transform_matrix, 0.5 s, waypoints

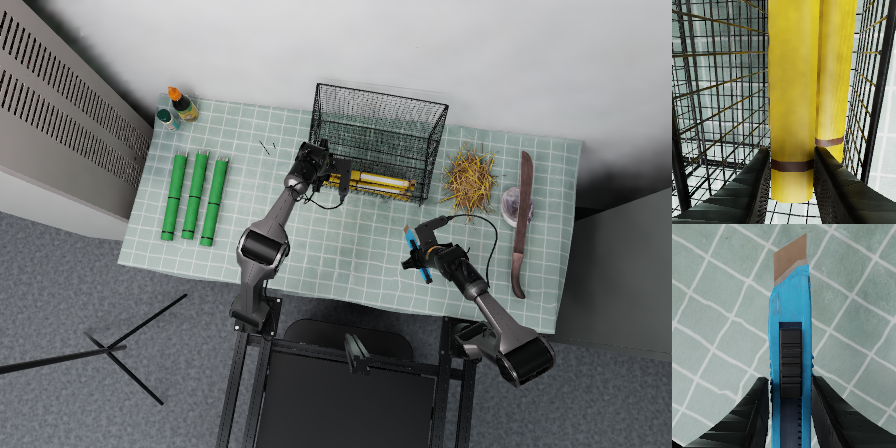R 212 -137 98, 17 18 -97, 48 -87 -8, 24. L 422 151 112, 20 -8 -98, -98 6 -21, 24. Camera 40 73 1308, 19 2 -98, 11 -99 0
right matrix: 0.861 0.481 0.167 0.212 0.452 -0.873 0.185 -0.137 0.235 -0.084 -0.968 0.098; gripper: 0.024
left matrix: -0.078 -0.976 0.201 0.422 -0.995 0.064 -0.075 0.151 0.061 -0.206 -0.977 0.112; gripper: 0.024

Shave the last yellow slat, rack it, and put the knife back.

right matrix: 0.845 0.501 0.185 0.222 0.490 -0.865 0.106 -0.163 0.214 0.001 -0.977 0.023; gripper: 0.000
left matrix: -0.073 -0.975 0.210 0.423 -0.997 0.066 -0.040 0.152 0.025 -0.213 -0.977 0.105; gripper: 0.039
